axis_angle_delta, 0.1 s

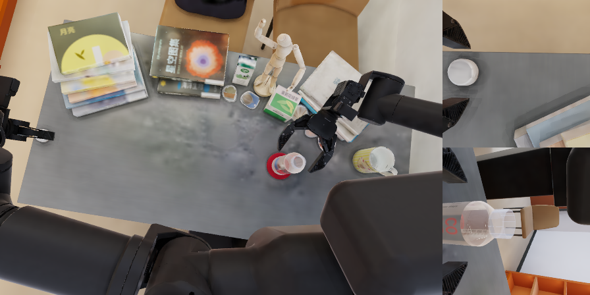R 184 -42 122, -78 56 -27, 58 81 1, 100. L 285 702 25, 6 -1 -100, -17 -99 0, 70. Camera 136 190 883, 12 -5 -99, -1 -100 5

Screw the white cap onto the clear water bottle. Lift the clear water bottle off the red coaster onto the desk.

right position: -1.0 0.4 -0.3; rotation: -0.09 0.87 0.48 0.3; gripper: 9.6
left position: 0.0 0.2 -0.9; rotation: 0.75 0.03 0.67 0.3; gripper: 6.6
